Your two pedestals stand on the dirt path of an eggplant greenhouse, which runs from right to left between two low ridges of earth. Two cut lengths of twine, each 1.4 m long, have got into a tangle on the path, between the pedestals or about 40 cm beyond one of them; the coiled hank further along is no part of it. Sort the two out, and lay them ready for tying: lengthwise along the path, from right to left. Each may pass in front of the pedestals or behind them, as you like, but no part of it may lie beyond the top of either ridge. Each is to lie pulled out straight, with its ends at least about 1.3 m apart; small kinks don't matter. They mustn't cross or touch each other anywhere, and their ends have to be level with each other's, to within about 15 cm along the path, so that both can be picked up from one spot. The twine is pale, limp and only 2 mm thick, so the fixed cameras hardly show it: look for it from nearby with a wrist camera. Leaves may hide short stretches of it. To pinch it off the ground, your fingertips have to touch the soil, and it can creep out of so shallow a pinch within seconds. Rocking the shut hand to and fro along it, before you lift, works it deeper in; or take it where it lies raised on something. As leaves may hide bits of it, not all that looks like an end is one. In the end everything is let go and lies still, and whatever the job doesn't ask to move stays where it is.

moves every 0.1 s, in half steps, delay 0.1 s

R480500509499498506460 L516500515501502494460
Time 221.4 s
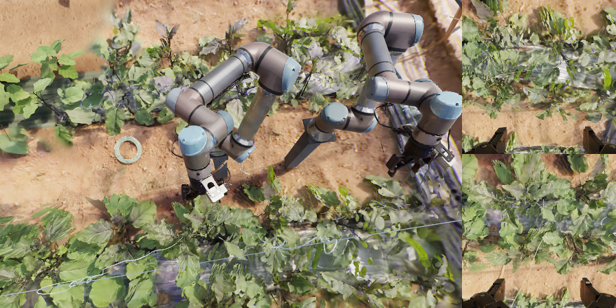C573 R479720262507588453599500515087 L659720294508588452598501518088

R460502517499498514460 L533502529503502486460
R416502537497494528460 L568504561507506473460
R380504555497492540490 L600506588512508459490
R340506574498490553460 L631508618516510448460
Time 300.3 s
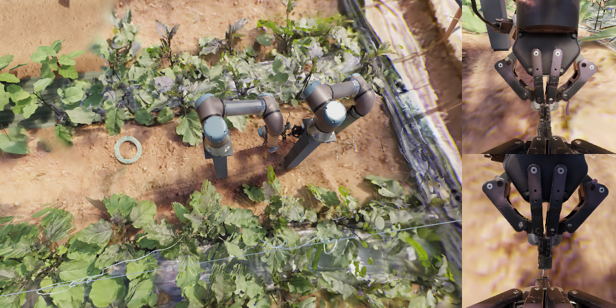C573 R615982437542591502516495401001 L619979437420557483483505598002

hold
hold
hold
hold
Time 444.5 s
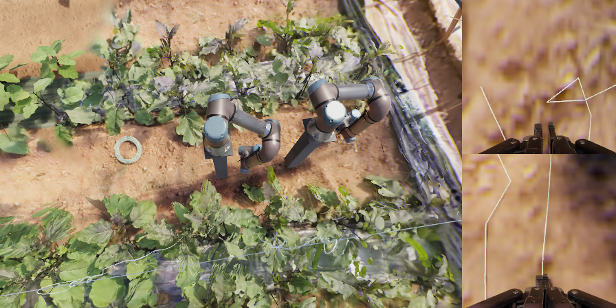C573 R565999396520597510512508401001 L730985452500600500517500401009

R496500499501500492499
R496500499
R496502499
R496502499
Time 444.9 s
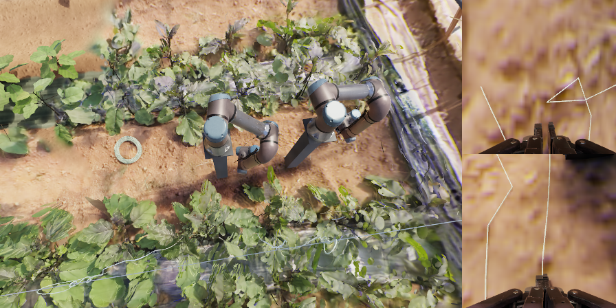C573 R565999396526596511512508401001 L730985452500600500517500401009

hold
hold
hold
hold
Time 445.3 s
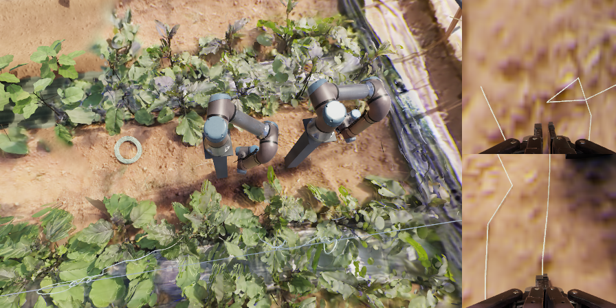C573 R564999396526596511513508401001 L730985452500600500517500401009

hold
hold
hold
hold
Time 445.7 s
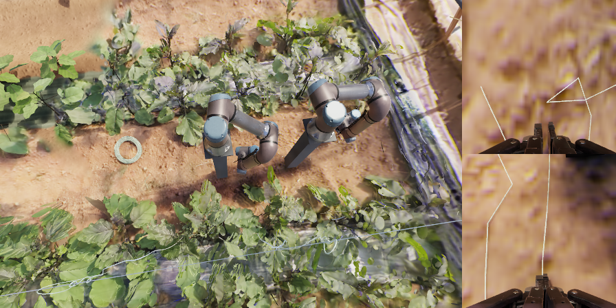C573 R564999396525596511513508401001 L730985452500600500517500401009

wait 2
R492492497490500500500
R481486494481498503500
R453482489468498506500
R430478485459498511500
R404480480453498514500
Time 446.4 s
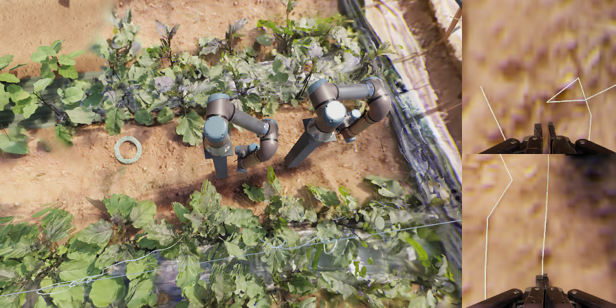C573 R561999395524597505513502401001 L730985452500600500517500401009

R384484477452500516500
R373486474452500516500
R367488473452502516500
R365490473455502512500
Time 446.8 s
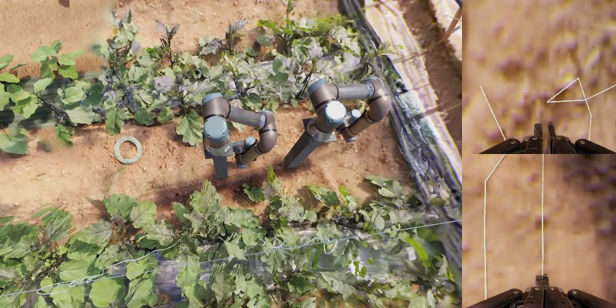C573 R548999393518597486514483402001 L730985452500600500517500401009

R363492473455502510500
R363494473458502506500
R361494472459502503500
R361496472461502501500
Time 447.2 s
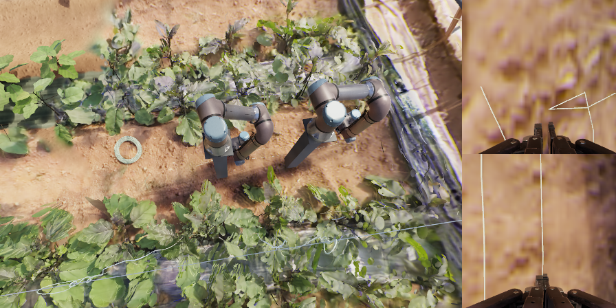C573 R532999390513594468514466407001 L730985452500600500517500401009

R359498470464502499500
R357498469465502500500
R358498467468502498500
R358498467472500499500
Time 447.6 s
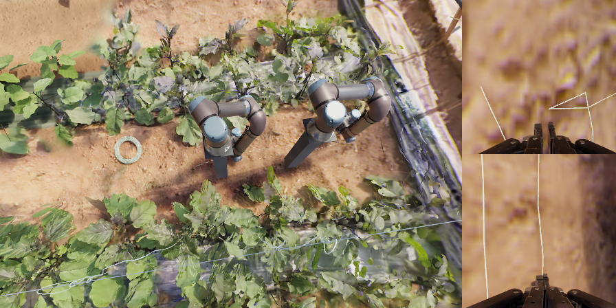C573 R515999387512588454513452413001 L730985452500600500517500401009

R360498468476500500500
R361498470480500500500
R361498470484502501500
R361498470487502502500
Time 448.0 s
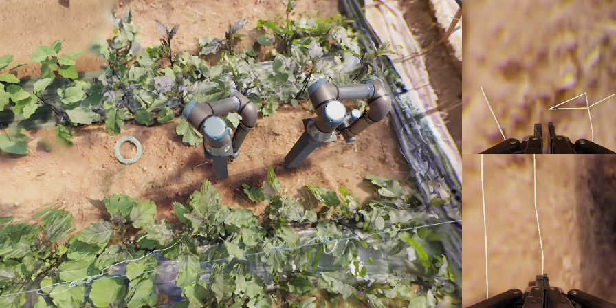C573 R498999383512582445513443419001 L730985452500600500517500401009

R361498468489500502500
R361498468
R362498466498498500500
R362500466502498498500
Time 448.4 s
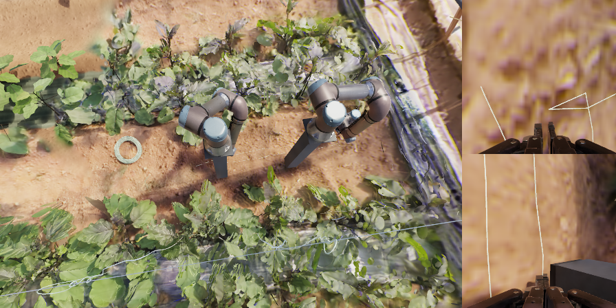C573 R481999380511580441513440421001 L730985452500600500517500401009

R362500464506498499500
R363500462513496498500
R363500462516496499500
R363502460520494500500
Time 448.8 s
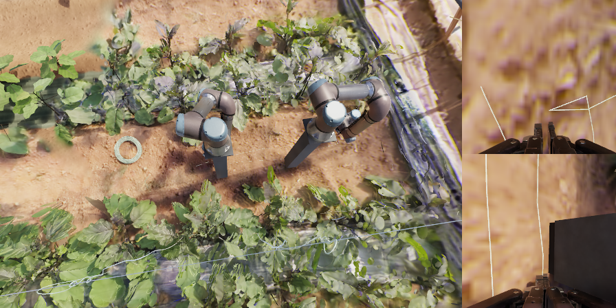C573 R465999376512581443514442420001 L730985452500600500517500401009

R363502460525494498500
R363504458531492500500
R363504458535492500500
R364506456540492501500
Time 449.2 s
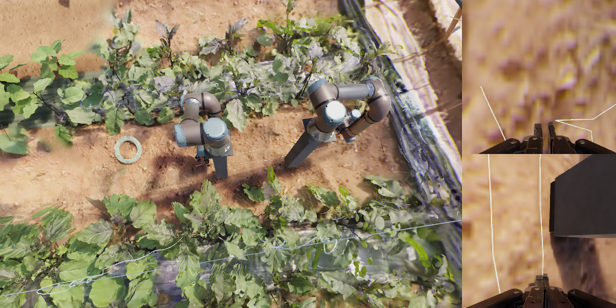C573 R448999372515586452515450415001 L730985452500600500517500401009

R364508456546492502500
R368508457548492503500
R372508458550492503500
R385508462546494504500
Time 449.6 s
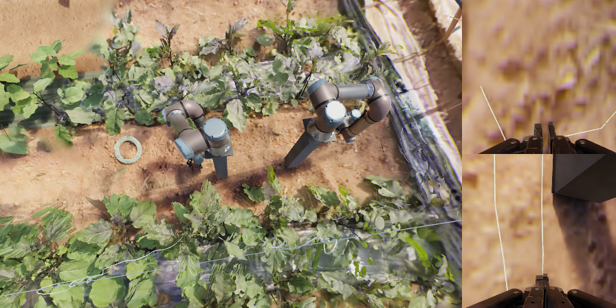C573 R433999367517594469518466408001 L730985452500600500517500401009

R398506467540494505500
R421504475532496504500
R439502480524496502500
R459502488516498503500
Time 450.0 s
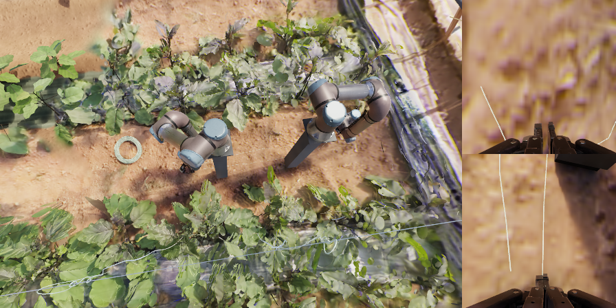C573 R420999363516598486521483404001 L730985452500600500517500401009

R475502493510498502500
R484502497
R492500501
R494500501
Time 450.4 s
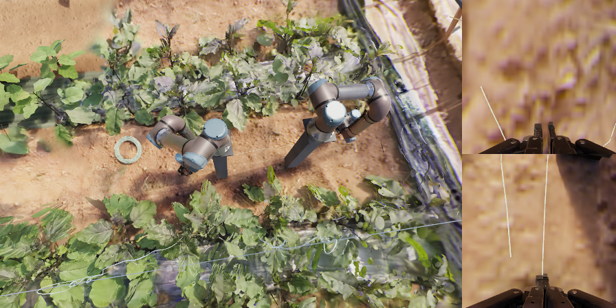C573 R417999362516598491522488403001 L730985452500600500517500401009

R496500501
hold
hold
hold
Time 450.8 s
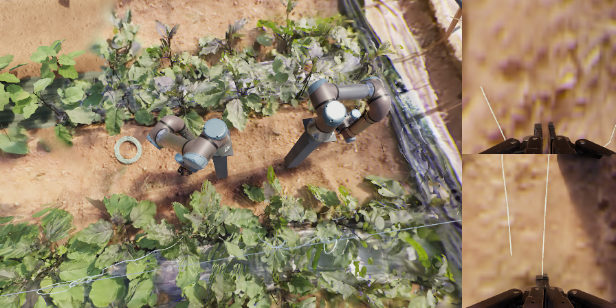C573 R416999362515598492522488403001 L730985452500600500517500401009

hold
hold
hold
hold
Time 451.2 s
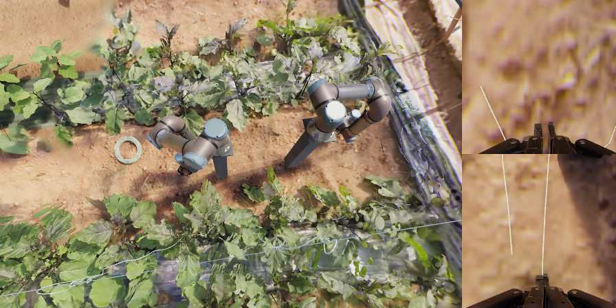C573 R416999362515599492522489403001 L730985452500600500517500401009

hold
hold
hold
hold
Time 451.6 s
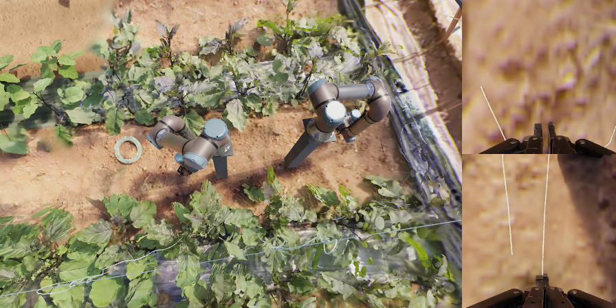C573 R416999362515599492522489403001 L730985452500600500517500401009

hold
hold
hold
hold
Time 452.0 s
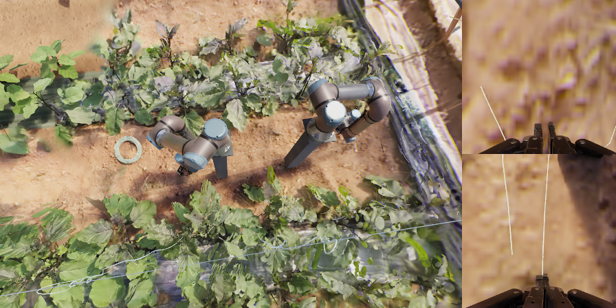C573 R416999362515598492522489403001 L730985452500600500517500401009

hold
hold
hold
hold
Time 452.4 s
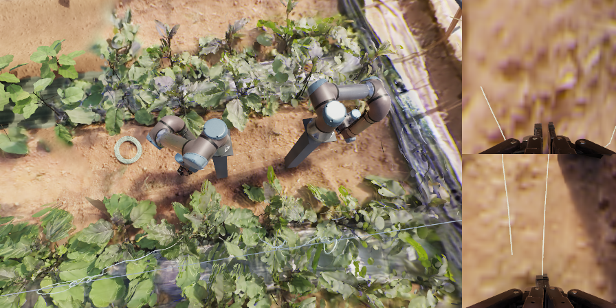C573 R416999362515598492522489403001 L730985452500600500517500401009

hold
hold
hold
hold
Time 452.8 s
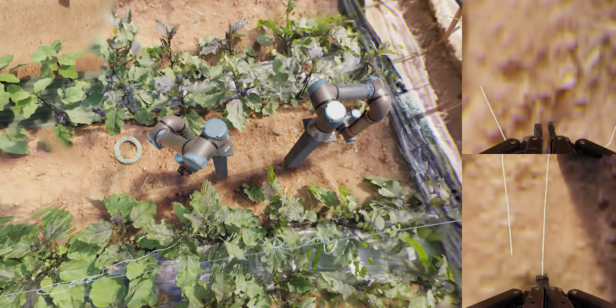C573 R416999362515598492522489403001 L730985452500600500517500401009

hold
hold
hold
hold
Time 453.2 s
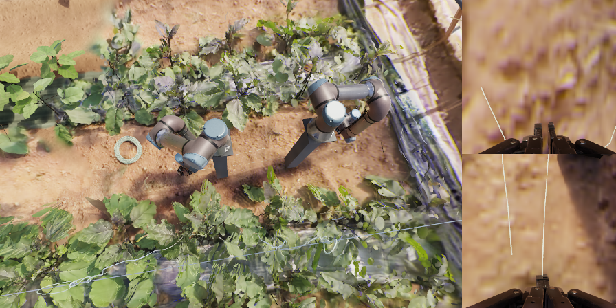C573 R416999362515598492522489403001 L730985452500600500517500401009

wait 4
R496510501502500498500
R493520503507500495500
R491524502507500495500
R494526501509500494500
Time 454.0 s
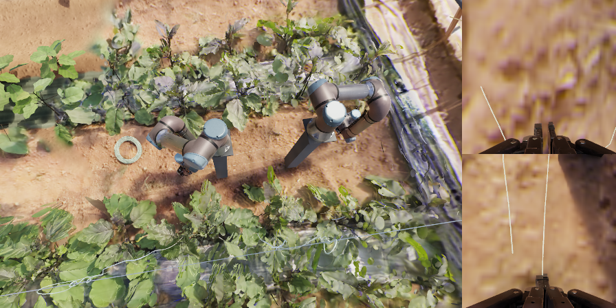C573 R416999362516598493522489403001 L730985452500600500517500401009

R496520501507500495500
R498514500
R500508500
R500504500
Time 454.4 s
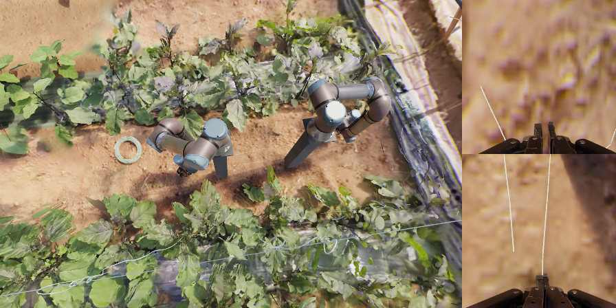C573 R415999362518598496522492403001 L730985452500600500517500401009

hold
hold
R502502500500500500526 L500500500500500500517
R502502500500500500526 L500500500500500500517
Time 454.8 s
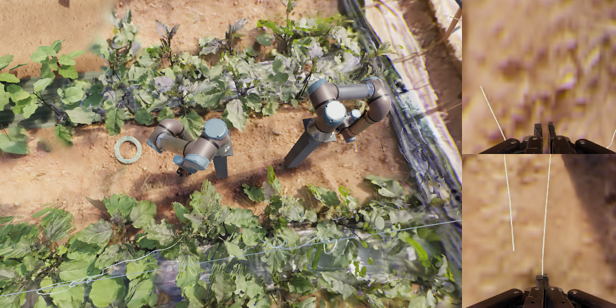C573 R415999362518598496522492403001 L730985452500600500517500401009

R502502500500500500526 L500500500500500500517
R500500500500500500526 L500500500500500500517
R500500500500500500520 L500500500500500500505
R500500500500500500505
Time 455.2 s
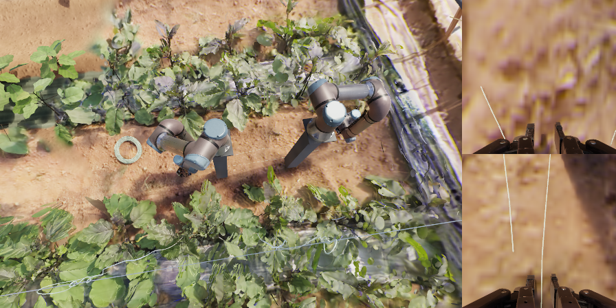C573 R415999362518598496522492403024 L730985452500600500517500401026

hold
hold
hold
hold
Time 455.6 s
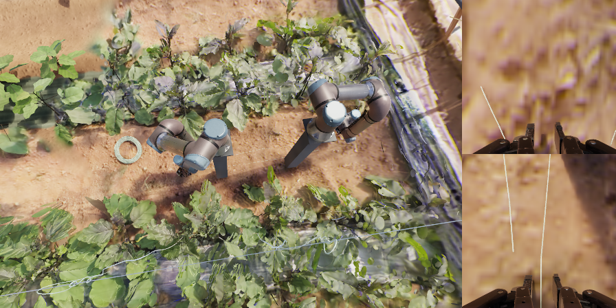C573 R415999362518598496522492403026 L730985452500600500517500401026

hold
hold
hold
R500480500 L500480500
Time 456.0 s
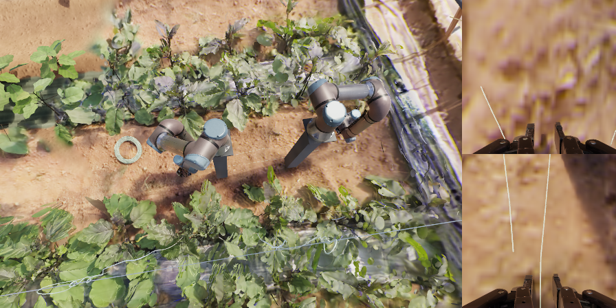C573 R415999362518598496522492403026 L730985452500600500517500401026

R500462500 L500462500
R498418500 L500420500
R495382503 L504382501
R496370501 L502370500
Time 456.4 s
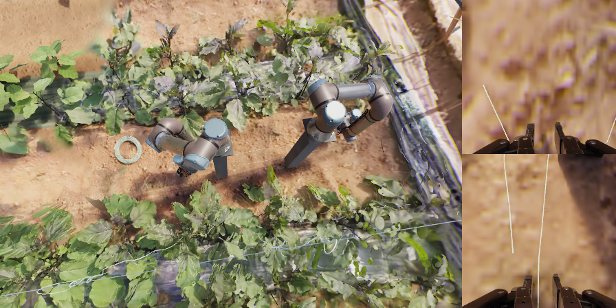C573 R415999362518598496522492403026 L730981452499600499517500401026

R496368501 L502366500
R496390501 L502388500
R496412501 L502412500
R498440502 L502442500
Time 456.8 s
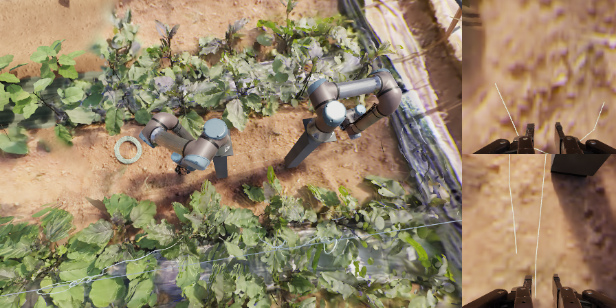C573 R415988362518598496522492403026 L730966452499600499517500401026

R498464502 L502464500
R498480502 L502480500
R498490502 L502488500
R498494502 L504494501
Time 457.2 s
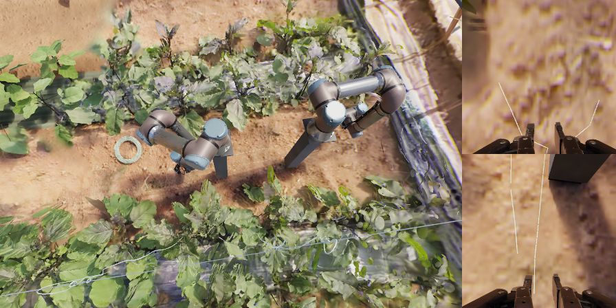C573 R415983362518598496522492403026 L730961452499600499517500401026

R496496501 L504496501
R496498501 L504498501
hold
hold
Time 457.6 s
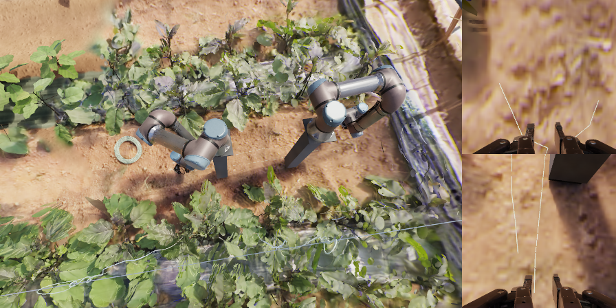C573 R415982362518598496522492403026 L730960452500600500517500401026

hold
hold
hold
hold
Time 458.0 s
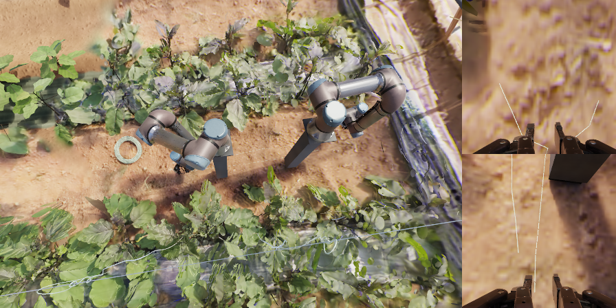C573 R415982362518598496522492403026 L730960452500600500517500401026

hold
hold
hold
hold
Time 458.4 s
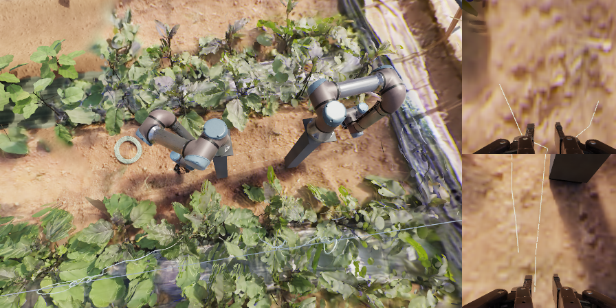C573 R415982362518598496522492403026 L730960452500600500517500401026

hold
hold
hold
hold
